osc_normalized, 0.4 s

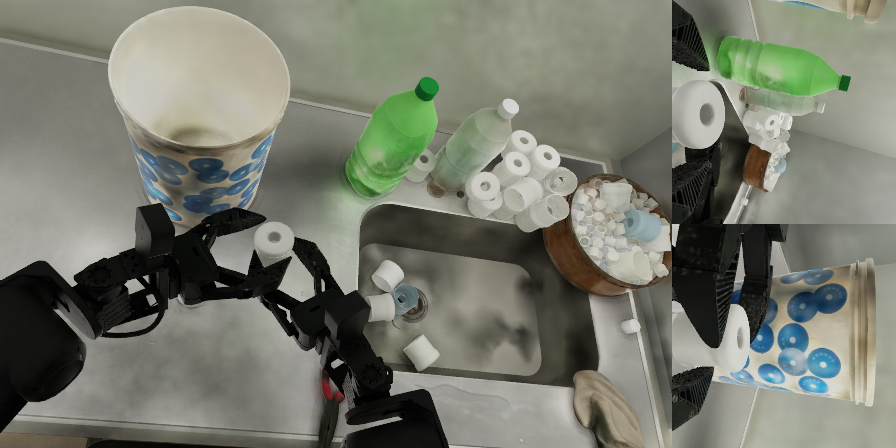R 437 -65 284, 80 55 -25, 57 -82 0, 53. L 442 -77 311, 51 -84 -15, -81 -54 25, 78. Camera 163 -4 984, 42 -20 -89, 6 -97 25

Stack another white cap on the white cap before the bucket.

[-0.001, 0.002, 0.004, 0.000, 0.000, 0.000, 0.15, -0.004, -0.002, 0.001, 0.000, 0.001, 0.011, 0.07]
